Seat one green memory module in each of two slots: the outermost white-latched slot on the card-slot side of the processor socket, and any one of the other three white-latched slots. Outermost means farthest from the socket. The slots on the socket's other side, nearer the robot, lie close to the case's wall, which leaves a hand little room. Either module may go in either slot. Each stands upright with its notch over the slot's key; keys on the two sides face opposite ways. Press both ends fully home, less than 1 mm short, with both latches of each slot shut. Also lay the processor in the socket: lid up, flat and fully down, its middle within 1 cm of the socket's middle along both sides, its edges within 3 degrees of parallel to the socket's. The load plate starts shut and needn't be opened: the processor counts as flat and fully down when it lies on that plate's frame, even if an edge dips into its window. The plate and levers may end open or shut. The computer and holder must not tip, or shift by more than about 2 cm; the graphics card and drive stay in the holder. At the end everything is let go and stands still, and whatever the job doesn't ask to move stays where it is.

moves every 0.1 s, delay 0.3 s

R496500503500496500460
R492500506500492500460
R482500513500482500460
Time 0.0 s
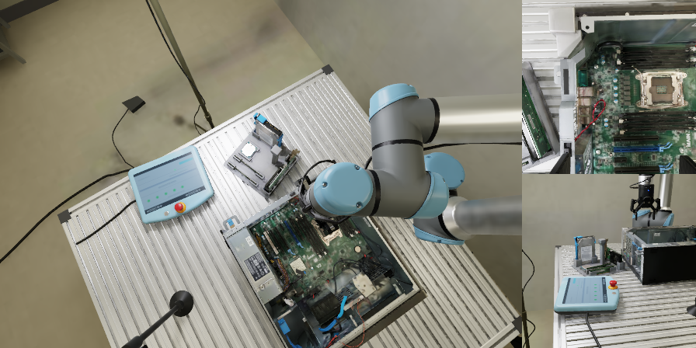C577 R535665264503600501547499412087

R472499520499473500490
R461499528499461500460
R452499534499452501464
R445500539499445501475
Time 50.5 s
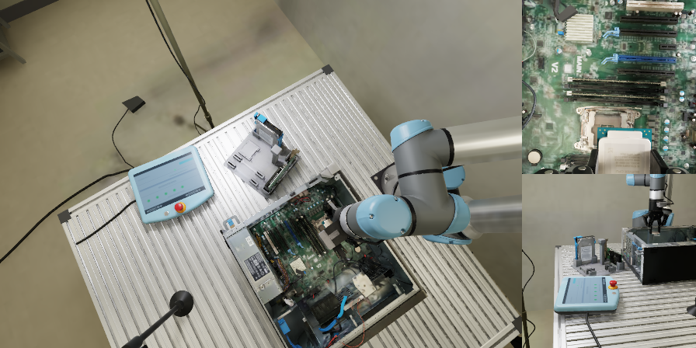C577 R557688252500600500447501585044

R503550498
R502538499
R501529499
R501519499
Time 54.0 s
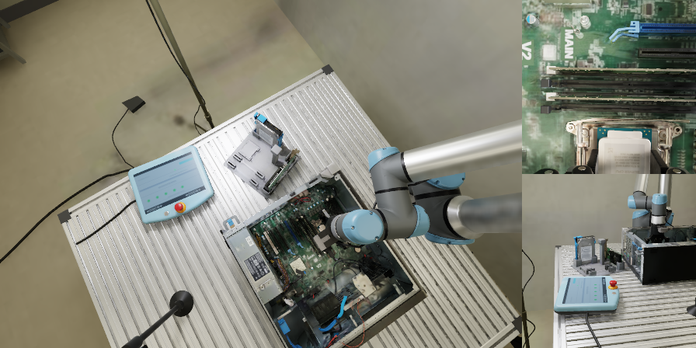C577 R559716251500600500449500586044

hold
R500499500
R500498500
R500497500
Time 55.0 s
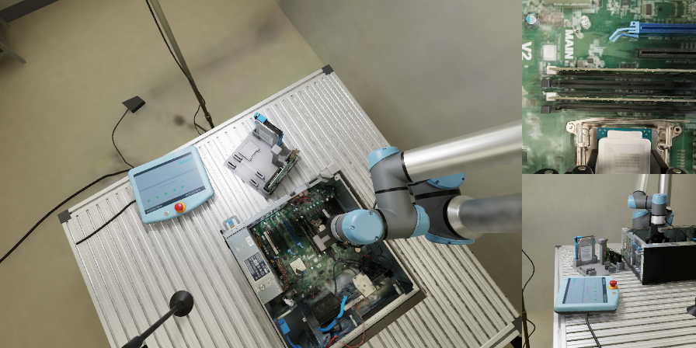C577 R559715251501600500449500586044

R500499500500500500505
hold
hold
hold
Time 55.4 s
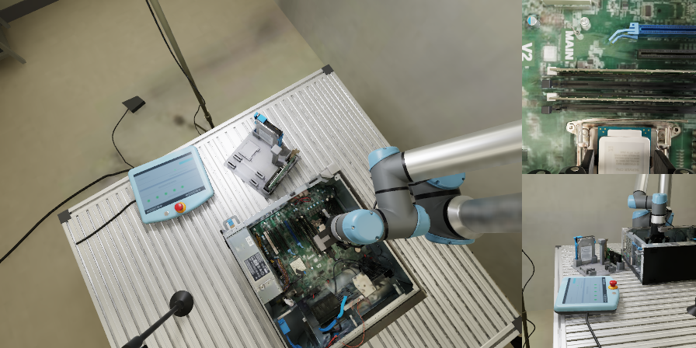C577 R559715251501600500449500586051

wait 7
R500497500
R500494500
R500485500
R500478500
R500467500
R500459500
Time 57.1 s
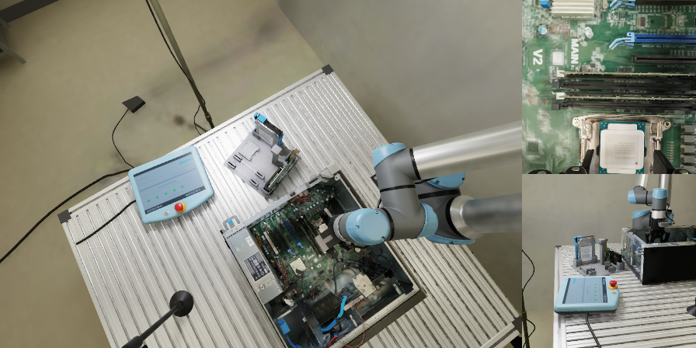C577 R559706251500600500449500586052

R501437500
R501443500
R501456500
R501466500
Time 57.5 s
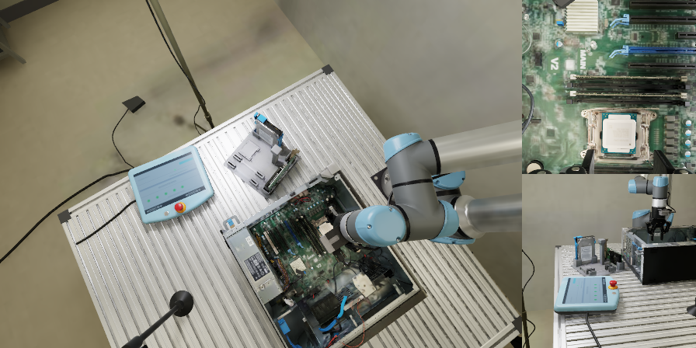C577 R559690251500600500449500586052

R501478500
R500487500
R500493500
R500497500
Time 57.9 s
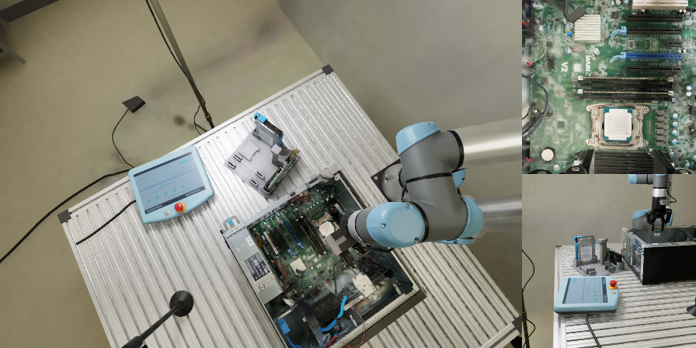C577 R559679251500600500449500586052

hold
hold
hold
hold
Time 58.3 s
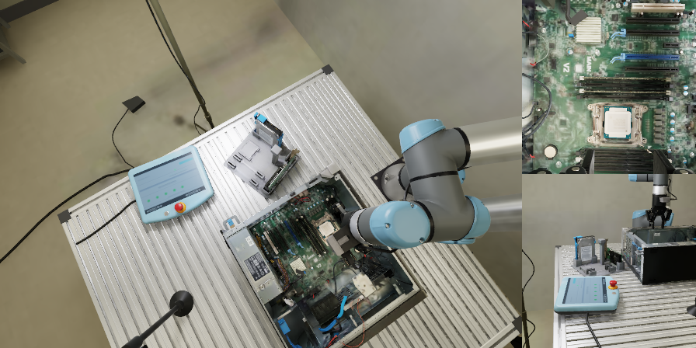C577 R559678251500600500449500586052

hold
hold
hold
hold
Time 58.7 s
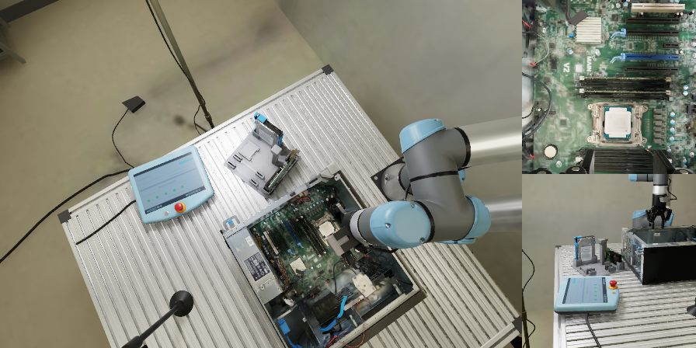C577 R559678251500600500449500586052

hold
hold
hold
hold
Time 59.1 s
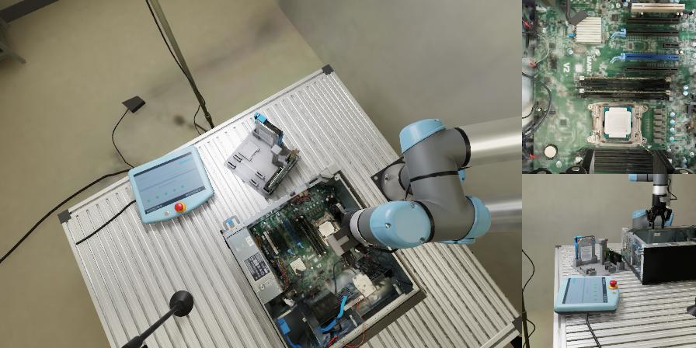C577 R559678251500600500449500586052

hold
hold
hold
hold
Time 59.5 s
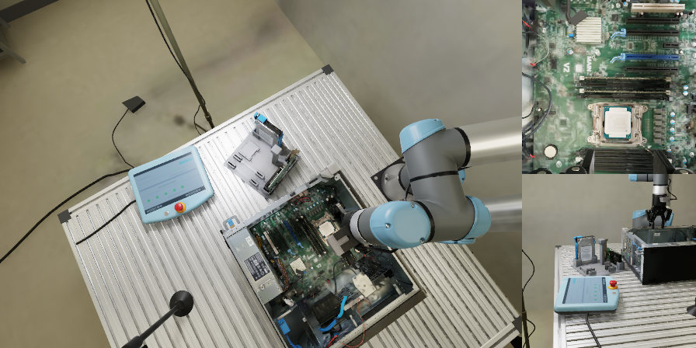C577 R559678251500600500449500586052

done
